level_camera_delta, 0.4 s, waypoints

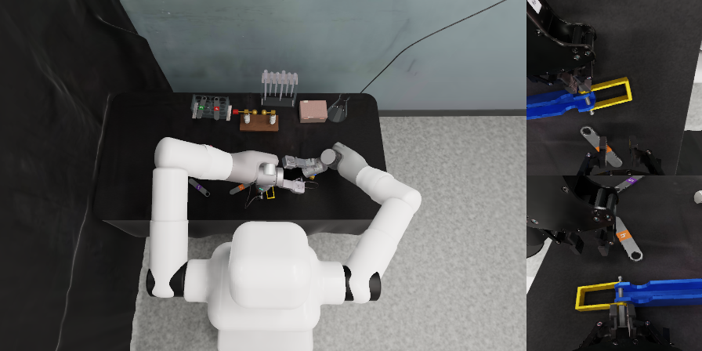R 69 1219 392, -81 57 -17, -15 9 98, 12. L -5 1183 345, -13 99 10, -4 9 -100, 28. Camera 1245, 1 94 33, 100 -1 0

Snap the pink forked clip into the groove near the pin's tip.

R500500500500500500488 L373492590501532523501
